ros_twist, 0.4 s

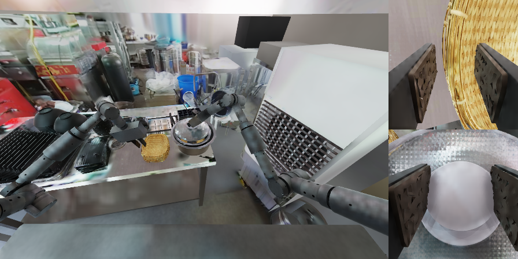R 698 12 169, 42 52 -74, 78 -63 0, 39. L 594 301 87, 17 -22 -96, 7 -97 24, 28. Base. Camera 81 0 655, 75 0 -66, 0 -100 1

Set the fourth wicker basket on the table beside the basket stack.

right_twist: {linear: {x: 0.000, y: 0.001, z: 0.001}, angular: {x: 0.00, y: 0.00, z: 0.00}}
right_gripper: {position: 0.032}
left_twist: {linear: {x: 0.000, y: 0.000, z: -0.003}, angular: {x: 0.00, y: 0.00, z: 0.00}}
left_gripper: {position: 0.011}
cmd_vel: {linear: {x: 0.000, y: 0.000}, angular: {z: 0.000}}
